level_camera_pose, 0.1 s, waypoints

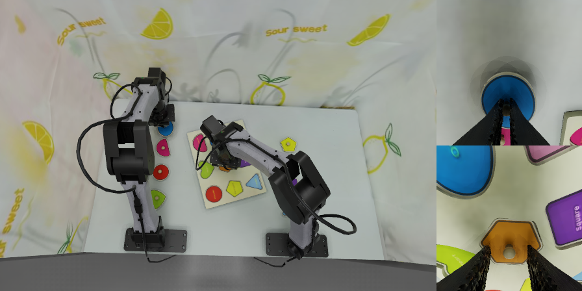R 41 885 270, 0 100 0, 99 0 -16, 41. L -188 878 420, 0 100 0, 99 0 10, 10. Camera 910, 2 93 36, 100 -2 0
R510721318500600500599500484041 L453720355500600500599500510010

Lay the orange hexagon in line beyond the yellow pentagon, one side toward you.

R510725318500600502599500483041 L453725356500600500600500509000
